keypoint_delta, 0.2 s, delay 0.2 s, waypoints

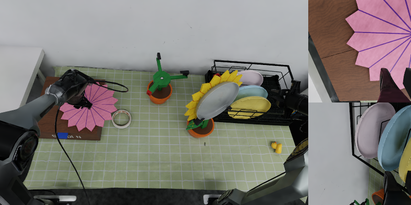R 526 632 398, -19 66 73, -1 74 -67, 17. L -264 722 373, -29 95 15, 88 32 -35, 21. Camera 893, 7 88 47, 100 -8 0

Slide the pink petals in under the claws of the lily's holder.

R500501499501495504502502499 L593523445448478553460430587
